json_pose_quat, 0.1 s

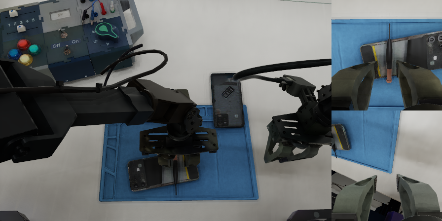R 190 -239 99, -22 34 -91, 7 -93 -36, 32. L 201 -41 38, -14 -2 -99, 1 100 -2, 30. Camera -6 -10 715, 45 -1 -89, -1 -100 0
{"right": {"position": [0.190, -0.239, 0.099], "rotation": [0.181, -0.977, -0.055, 0.102], "gripper": 0.032}, "left": {"position": [0.201, -0.041, 0.038], "rotation": [0.072, -0.004, -0.997, 0.010], "gripper": 0.030}}

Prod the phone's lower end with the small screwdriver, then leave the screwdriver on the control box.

{"right": {"gripper": 0.031}, "left": {"position": [0.195, -0.035, 0.024], "rotation": [0.080, -0.008, -0.997, -0.002]}}
